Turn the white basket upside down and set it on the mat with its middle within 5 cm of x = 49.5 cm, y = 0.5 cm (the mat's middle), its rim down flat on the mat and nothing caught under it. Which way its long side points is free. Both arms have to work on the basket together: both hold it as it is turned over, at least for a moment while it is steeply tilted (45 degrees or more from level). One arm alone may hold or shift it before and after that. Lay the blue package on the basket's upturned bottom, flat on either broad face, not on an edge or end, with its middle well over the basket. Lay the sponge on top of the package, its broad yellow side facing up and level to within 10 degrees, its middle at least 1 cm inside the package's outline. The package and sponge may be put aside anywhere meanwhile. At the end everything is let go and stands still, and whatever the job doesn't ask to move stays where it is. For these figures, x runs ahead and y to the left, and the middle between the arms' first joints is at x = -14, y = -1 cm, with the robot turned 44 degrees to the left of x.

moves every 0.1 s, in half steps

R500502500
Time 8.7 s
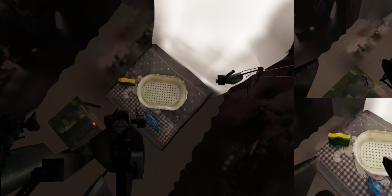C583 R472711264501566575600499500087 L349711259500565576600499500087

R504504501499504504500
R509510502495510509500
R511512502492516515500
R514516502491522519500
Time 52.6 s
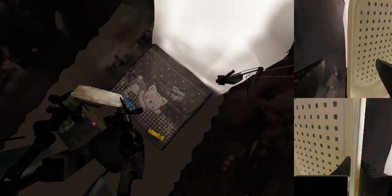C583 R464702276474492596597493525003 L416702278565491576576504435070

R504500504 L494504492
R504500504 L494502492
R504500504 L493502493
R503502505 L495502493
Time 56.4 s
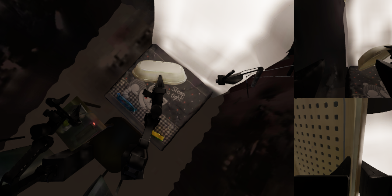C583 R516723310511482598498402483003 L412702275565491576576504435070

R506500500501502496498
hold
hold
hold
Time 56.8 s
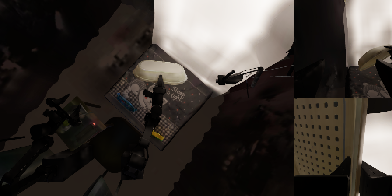C583 R517723310511482598497402482003 L412702275565491576576504435070

hold
R503496500
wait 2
R499514501
R500524500
R499532501
R499532501
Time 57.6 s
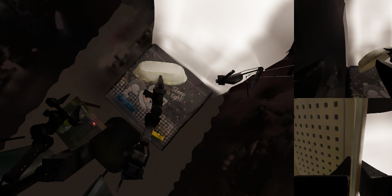C583 R517727310511482598497402482003 L412702275565491576576504435070

R500530500
R500530500
R500530500
R499524501
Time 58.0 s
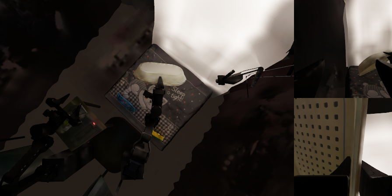C583 R517733310511482598497402482003 L412702275565491576576504435070

R498514493483500501528
R498504485468500503528
R496500480462500504540
R498508482461502505530
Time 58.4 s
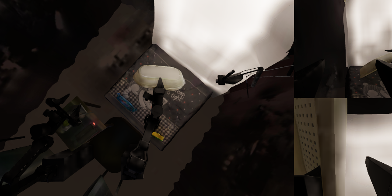C583 R516734306512502599499400502049 L412702275565491576576504435070

R498514482461500505540
R499520480461500505528
R498526482469500505515
R498528485479500503500
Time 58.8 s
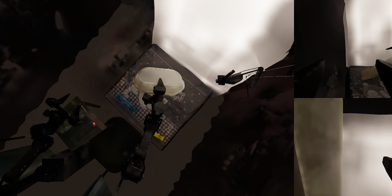C583 R516738302511526596502403526087 L412702275565491576576504435070

R498528487485500502500
R496528486485500502500
R498532485483500501500
R498522490489500501500
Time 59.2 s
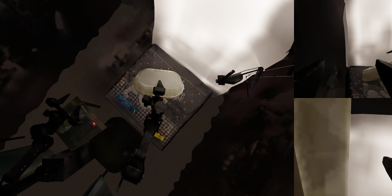C583 R515743299510535593503406535087 L412702275565491576576504435070

R500520492490500499500
R501526487487502502500
R499530486485500502500
R499530486486500501500
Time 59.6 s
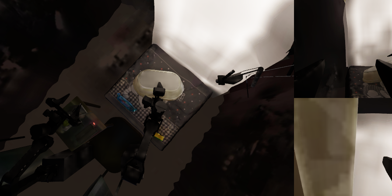C583 R515747297510543590504410543087 L412702275565491576576504435070

R498528487486500501500
R496528486487500502500
R498526487487500502500
R497528489487500502500
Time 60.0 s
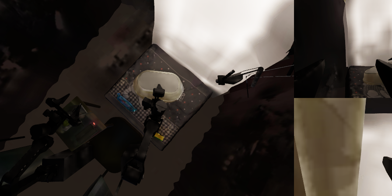C583 R515752294510551586505414551087 L412702275565491576576504435070

R499530489487500502500
R499532489487500502500
R497532489486500501500
R499528489486502501500
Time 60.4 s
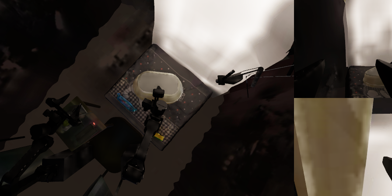C583 R515758291509558581506419558087 L412702275565491576576504435070

R501530490489500501500
R501534490492500500500
R498534490492500500500
R498534490490500502500
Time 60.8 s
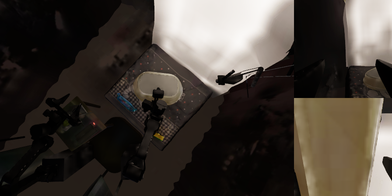C583 R514763289509563577506422563087 L412702275565491576576504435070

R498530490492500500500
R497524492494500500500
R498514485
R496506475496500502500
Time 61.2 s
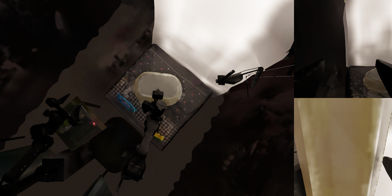C583 R514767287509565575506424565087 L412702275565491576576504435070

R495502469
R497504468
R495504469
R495504469
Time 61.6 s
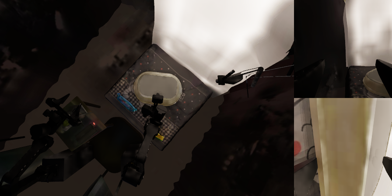C583 R514767280509566574507425566087 L412702275565491576576504435070

R494504471
R494504471
R494502471
R496504472
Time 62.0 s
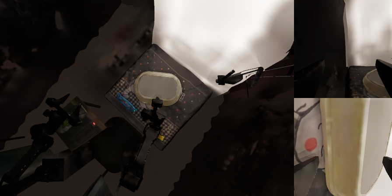C583 R513767275509566575506425566087 L412702275565491576576504435070

R498490482
R497480489
R497472495
R497472495
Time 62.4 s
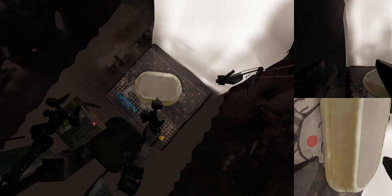C583 R513763273509566575506425566087 L412702275565491576576504435070

R500472494
R500472494
R500482494
R498480496
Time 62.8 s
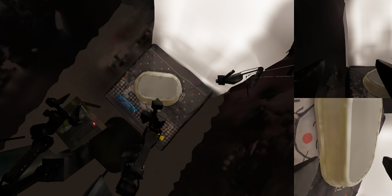C583 R513757272509566575506425566087 L412702275565491576576504435070

R497478495
R497472495
R497474495
R497472495
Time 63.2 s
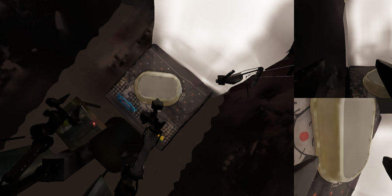C583 R512752271509566575506425566087 L412702275565491576576504435070

R498472493
R498482496
R500494497
hold
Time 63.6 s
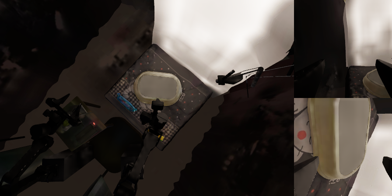C583 R512749271509566575507425566087 L412702275565491576576504435070

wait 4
R496502502496500502500
R491502508493502507500
R478504515490504515500
R470504522486508519500
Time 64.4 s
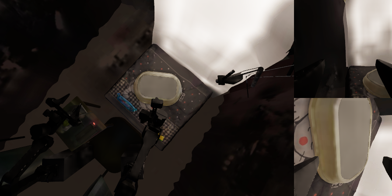C583 R509749273506570571512429570087 L412702275565491576576504435070

R459506525480510525500
R450506525476514527500
R440504525472516529500
R432504522468518527500
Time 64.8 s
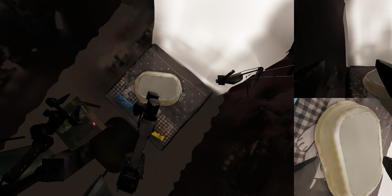C583 R500749277499581559528443577087 L412702275565491576576504435070

R429504517465520525500
R423504509462522522500
R422500503463522518500
R423498496462522512500
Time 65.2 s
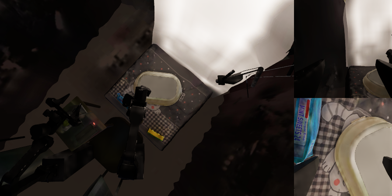C583 R483749279494594534549473583087 L412702275565491576576504435070

R426498490464522508500
R433496485468522503500
R441496482472520499500
R449494482476516497500
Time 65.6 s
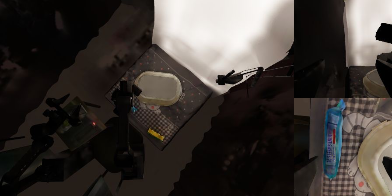C583 R470748276497599514560491579087 L412702275565491576576504435070

R461494484481514497500
R472496486486510498500
R484496491491506498500
R493500496
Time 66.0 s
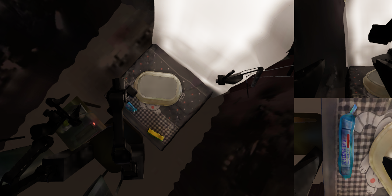C583 R464747274500600505565497576087 L412702275565491576576504435070

hold
hold
hold
hold
hold
L499496501
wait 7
R501512499499502499495
R500526500496502499495
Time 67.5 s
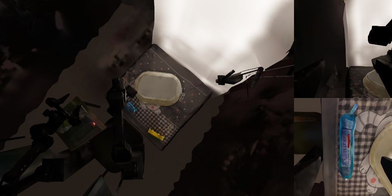C583 R464748274500600504565497576081 L412702275565491576576504435070

R499530501494502500492
R500530500494502500493
R500530500494502500500
R501526501
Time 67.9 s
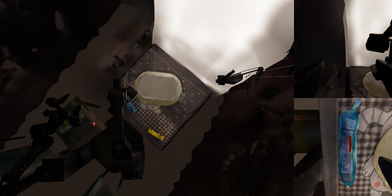C583 R465754274501600500566499575073 L412702275565491576576504435070

R501526501497500500492
R499528501500500500492
R499530501500500500492
R499530501500500500495
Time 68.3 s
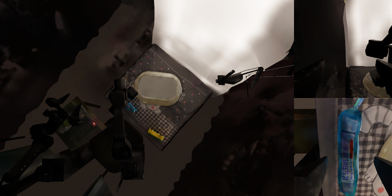C583 R465760274501600499566500575058 L412702275565491576576504435070

R499528501500500500494
R500530500
R500528503
R499516501501500501495
